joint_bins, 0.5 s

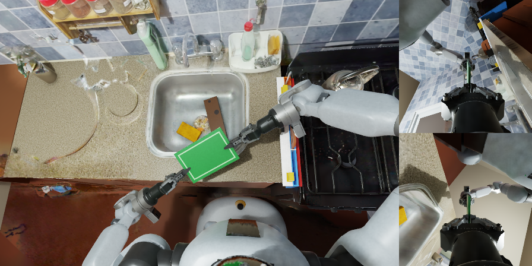R joints -139 -57 70 96 -61 21 63, 320 46 563, -46 86 -22, -50 -5 87, 6. L joints 130 -44 -45 -113 91 -12 -65, 249 179 529, 52 -81 26, 50 5 -86, 6. Camera 148 7 1363, 26 16 -95, 3 -99 -16

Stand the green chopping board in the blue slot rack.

128 128 128 129 128 128 127 0 130 129 127 127 127 127 129 55
